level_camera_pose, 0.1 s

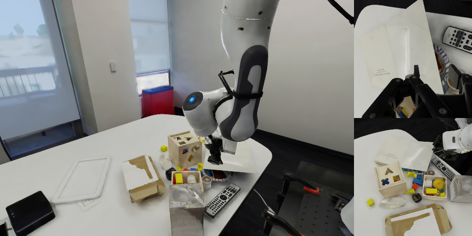R 170 439 666, 39 83 40, -38 54 -75, 50. Camera 612, -1 37 93, 100 4 0
R543610417539583540462554425050

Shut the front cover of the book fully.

R548618418542575551481562424051
